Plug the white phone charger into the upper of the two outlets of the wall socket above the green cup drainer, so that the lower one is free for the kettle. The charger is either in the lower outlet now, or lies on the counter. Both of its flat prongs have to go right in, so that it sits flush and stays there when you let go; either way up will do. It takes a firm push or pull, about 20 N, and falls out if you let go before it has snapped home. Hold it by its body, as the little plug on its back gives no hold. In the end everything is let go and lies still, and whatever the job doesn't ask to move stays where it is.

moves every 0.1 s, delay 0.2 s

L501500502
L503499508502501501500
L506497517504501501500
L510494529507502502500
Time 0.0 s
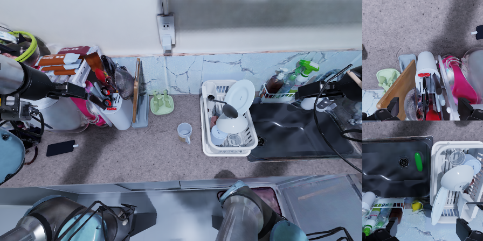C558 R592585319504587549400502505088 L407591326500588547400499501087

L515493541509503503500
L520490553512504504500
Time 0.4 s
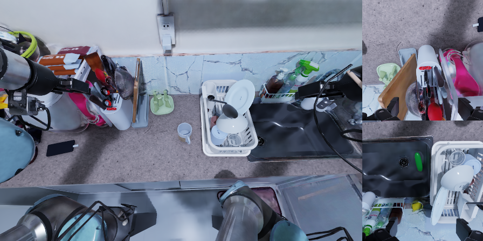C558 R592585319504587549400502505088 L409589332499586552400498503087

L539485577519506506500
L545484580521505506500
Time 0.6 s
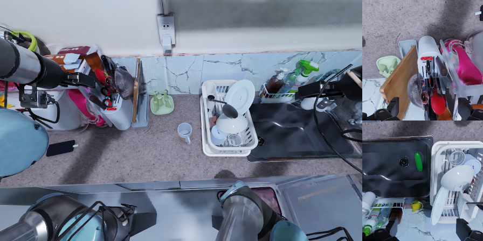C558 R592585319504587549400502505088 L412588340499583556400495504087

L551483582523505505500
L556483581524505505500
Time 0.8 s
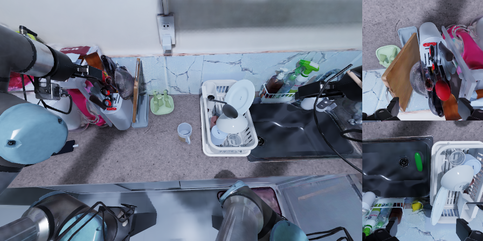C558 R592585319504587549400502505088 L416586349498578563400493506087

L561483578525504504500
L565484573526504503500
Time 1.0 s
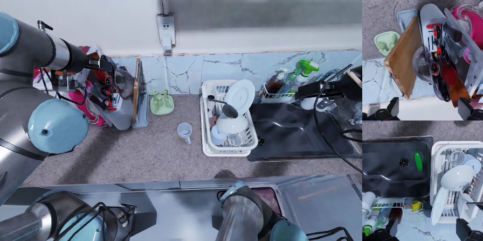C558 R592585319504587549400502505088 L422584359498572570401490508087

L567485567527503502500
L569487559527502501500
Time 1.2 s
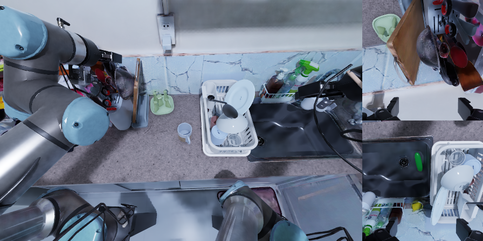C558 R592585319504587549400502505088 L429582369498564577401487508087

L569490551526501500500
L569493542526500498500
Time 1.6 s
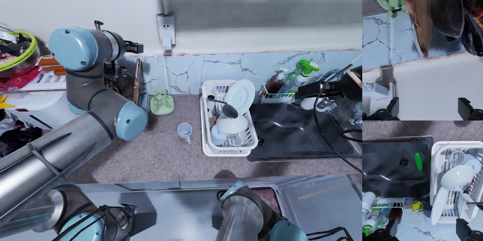C558 R592585319504587549400502505088 L445578384499545589402484507087

L560505516522498495500
L555509509520498494500
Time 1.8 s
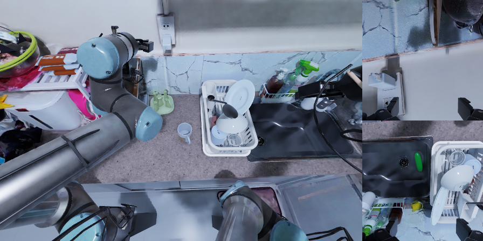C558 R592585319504587549400502505088 L451577388499537593401484506087

L550512503519497493500
L544515497517497493500
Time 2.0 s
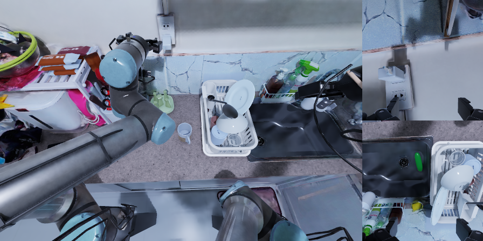C558 R592585319504587549400502505088 L461577391499526597401486503087

L539517493515497492500
L533519490513497492500
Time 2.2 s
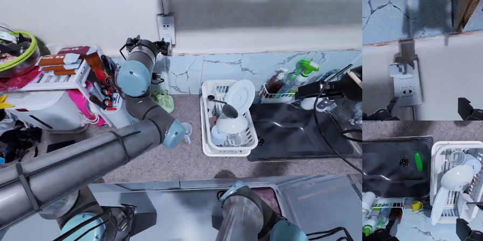C558 R592585319504587549400502505088 L467578392499518598401488501087

L528520489511497493500
L523519488509498493500
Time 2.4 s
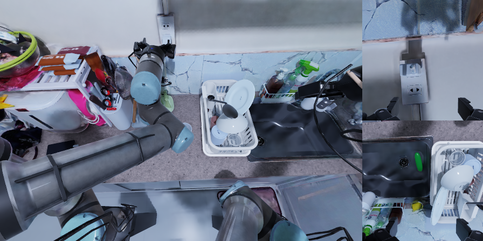C558 R592585319504587549400502505088 L472580391498511599400492499087

L518518489508498494500
L514515490506498495500
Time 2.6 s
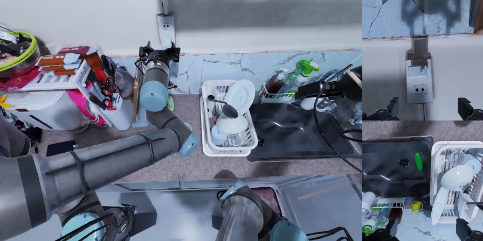C558 R592585319504587549400502505088 L476582390497506600400495498087

L509511493504499497500
L506508495503499498500
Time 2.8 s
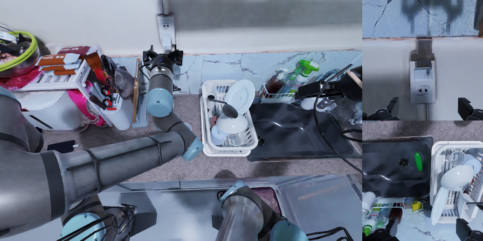C558 R592585319504587549400502505088 L478584389497503600400498497087

L503505497
L502503499
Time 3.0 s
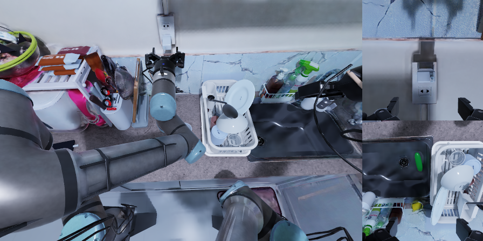C558 R592585319504587549400502505088 L479586388496501600400499496087

L501502499
hold
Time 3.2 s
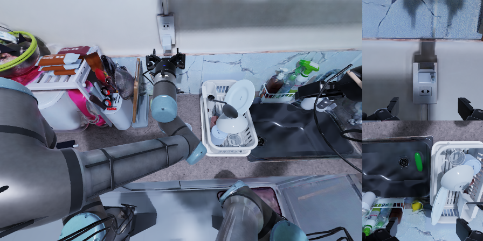C558 R592585319504587549400502505088 L480586387496500600400500496087

hold
hold
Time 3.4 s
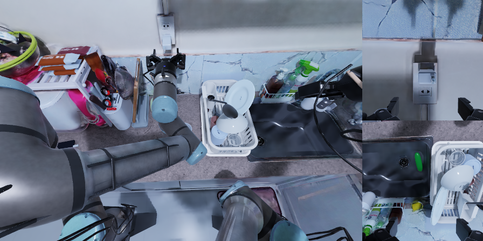C558 R592585319504587549400502505088 L480587387495500600400500495087

hold
hold
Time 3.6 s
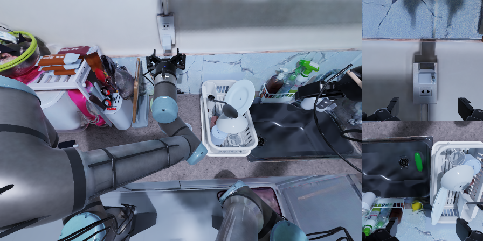C558 R592585319504587549400502505088 L480587387495500600400500495087

L501505521
L498516559499499500500
L494522579
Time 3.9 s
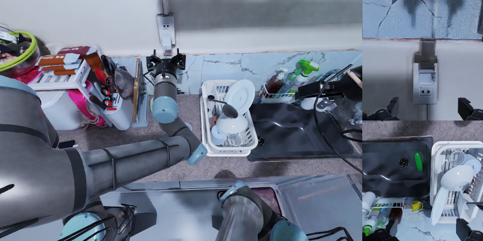C558 R592585319504587549400502505088 L480587387495500600400500495087

L493520570
L493515550
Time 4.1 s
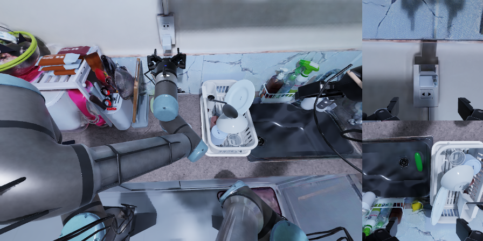C558 R592585319504587549400502505088 L480588389496500600400500496087

L495509529
L497504515
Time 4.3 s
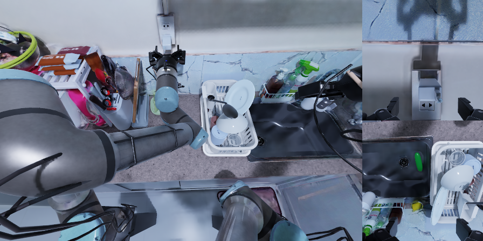C558 R592585319504587549400502505088 L479591401495500600400500495087

L498501507
L499500504
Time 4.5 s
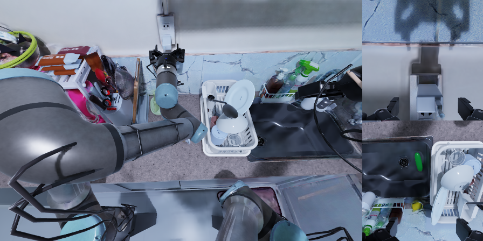C558 R592585319504587549400502505088 L479593405495500600400500495087

L499499502
hold
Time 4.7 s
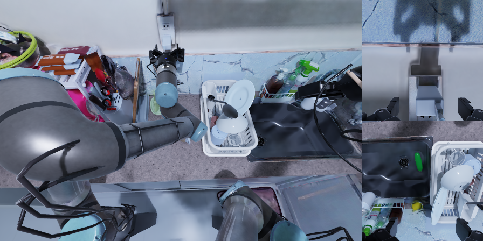C558 R592585319504587549400502505088 L479593406495501600400500495087

hold
hold
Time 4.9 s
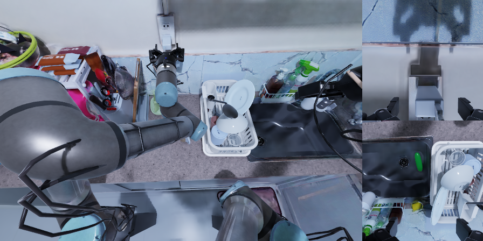C558 R592585319504587549400502505088 L478593407495500600400500495087

hold
L500500499501500500460
L500500499501500500460
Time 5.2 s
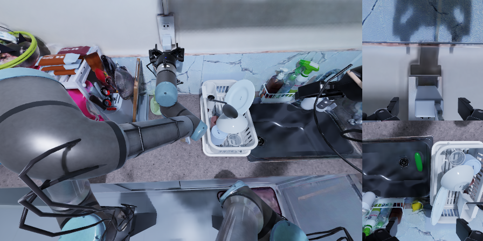C558 R592585319504587549400502505088 L478593407495501600400500495087

L500500499501500500460
hold
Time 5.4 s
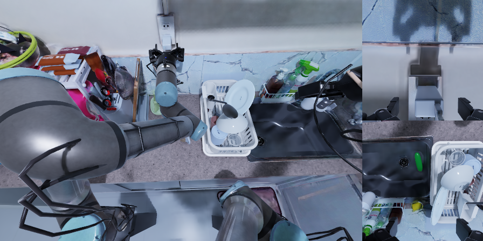C558 R592585319504587549400502505088 L478593407495500600400500495087

L501501500500500501460
L501501500499500501460
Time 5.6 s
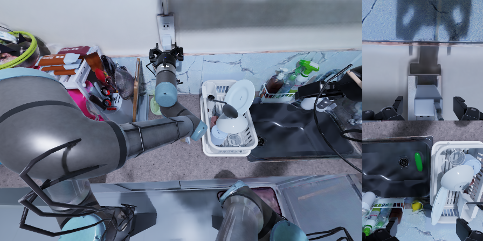C558 R592585319504587549400502505088 L478592407495500600400500495069

L501501500499500500460
L501501500499500500460
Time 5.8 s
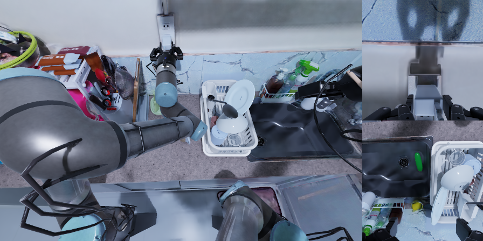C558 R592585319504587549400502505088 L478592407495499600400500495047

L500500500500500500460
L500500500500500500461
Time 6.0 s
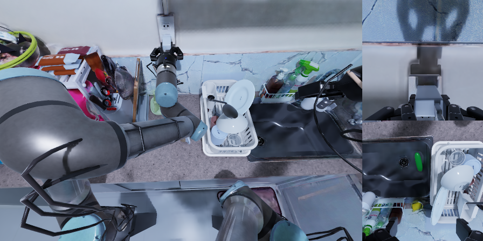C558 R592585319504587549400502505088 L478593407495500600400500495041

L500499500500500500461
L500499500500500500461
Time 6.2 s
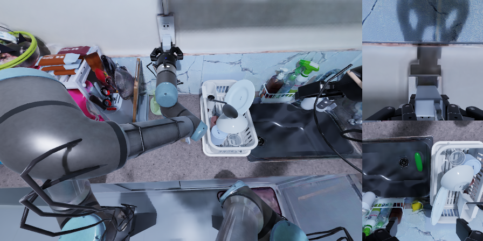C558 R592585319504587549400502505088 L478593407494500600400500494039

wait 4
L500499494
L501499488
L501500482
L501500478
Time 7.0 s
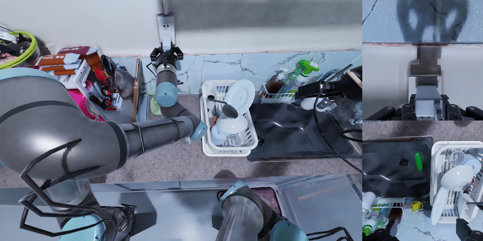C558 R592585319504587549400502505088 L478593407494500600400500494039

L501500482
L501494484
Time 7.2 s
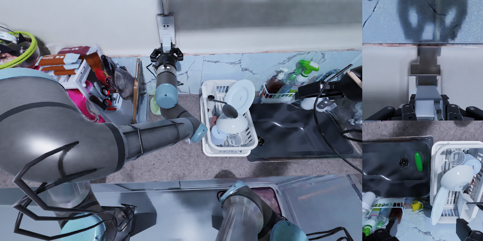C558 R592585319504587549400502505088 L479593405494500600400500494039

L499487486
L499476490
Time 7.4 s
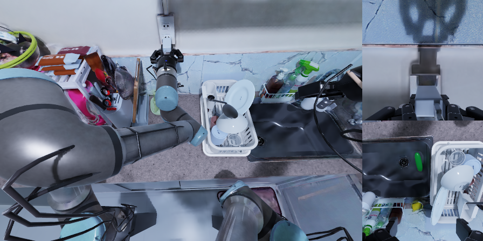C558 R592585319504587549400502505088 L479593402494500600400499494039

L499467494
L499464499
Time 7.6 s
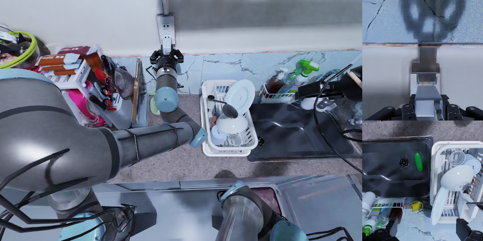C558 R592585319504587549400502505088 L479592401494500600400500494039

L499464504
L499472504
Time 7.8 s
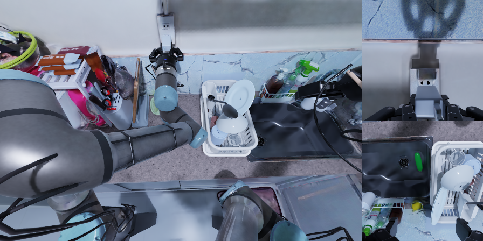C558 R592585319504587549400502505088 L479589400494500600400499494039

L499481504
L498489503
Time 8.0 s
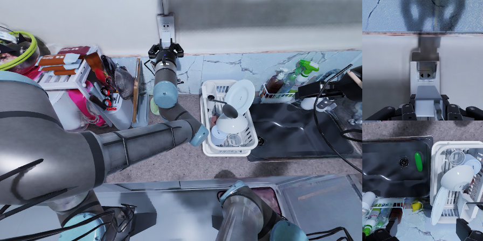C558 R592585319504587549400502505088 L479584400495500600400499495039

L499494502
L499496501
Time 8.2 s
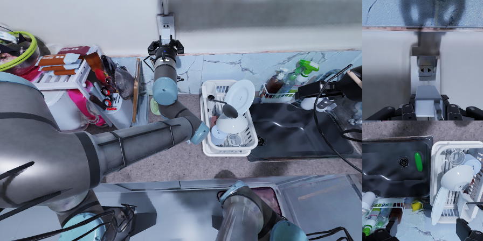C558 R592585319504587549400502505088 L479582400495500600400499495039

L499497501
L499498500
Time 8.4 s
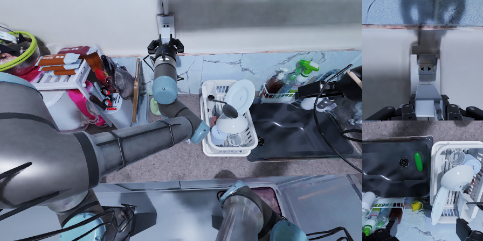C558 R592585319504587549400502505088 L479581400495500600400499495039

hold
hold
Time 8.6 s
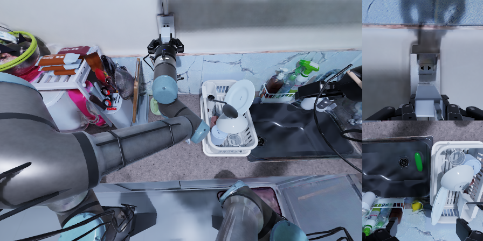C558 R592585319504587549400502505088 L479581401495500600400500495039

hold
hold
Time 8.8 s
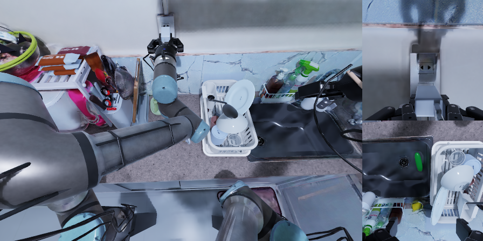C558 R592585319504587549400502505088 L479580401494500600400500494039

L499501501
L499502503
L499502504
L500502506
L500503507
L500502507
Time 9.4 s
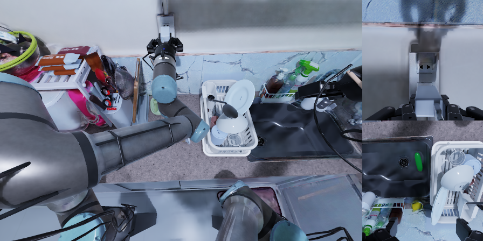C558 R592585319504587549400502505088 L478580401494500600400500494039

L501502507
L501502507
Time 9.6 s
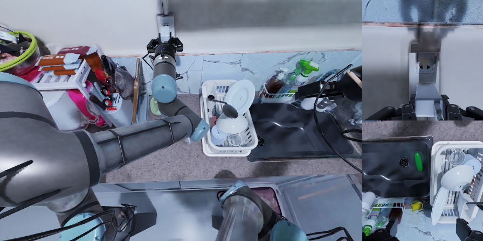C558 R592585319504587549400502505088 L478580402494500600400500494039

L501502506
L501502506
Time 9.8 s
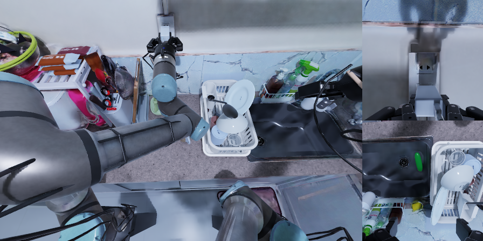C558 R592585319504587549400502505088 L478580402494500600400500494039

L501502506
L501502505
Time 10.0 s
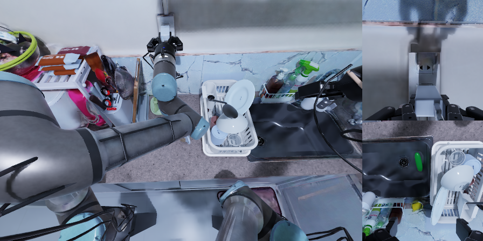C558 R592585319504587549400502505088 L478580403494500600400500494039

L500501505
L500501505
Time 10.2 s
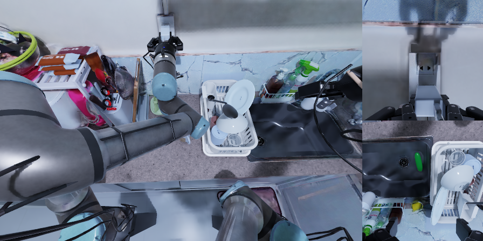C558 R592585319504587549400502505088 L478580404494500600400500494039

L500501504
L500501504
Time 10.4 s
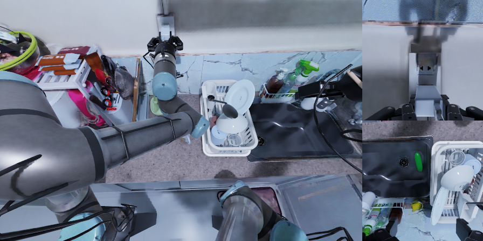C558 R592585319504587549400502505088 L478580404494500600400500494039

L500501504
L500501503
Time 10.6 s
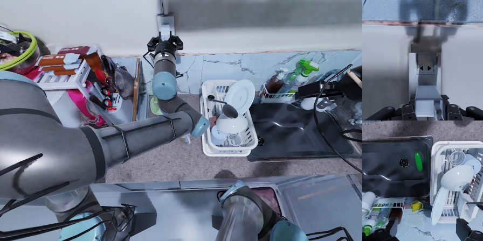C558 R592585319504587549400502505088 L478580405494500600400500494039

L500501503
L500501503
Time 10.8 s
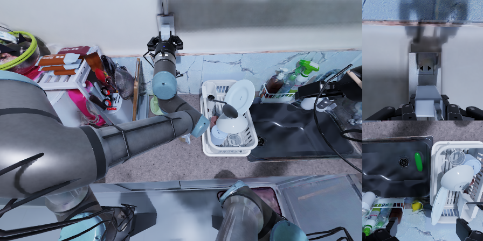C558 R592585319504587549400502505088 L478580405494500600400500494039

L500501504
L500502504
